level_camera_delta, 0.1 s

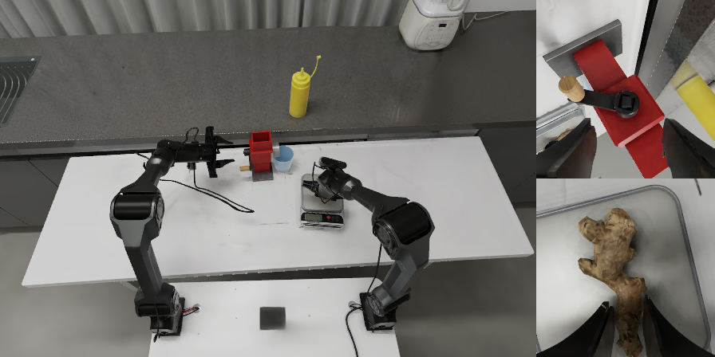R 188 928 511, 9 95 29, 96 -1 -29, 20. L -131 838 623, 72 55 41, -7 -54 84, 47. Camera 983, -1 85 53, 100 1 0

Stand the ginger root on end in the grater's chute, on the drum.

R500476500500497499480 L500500500500500500501
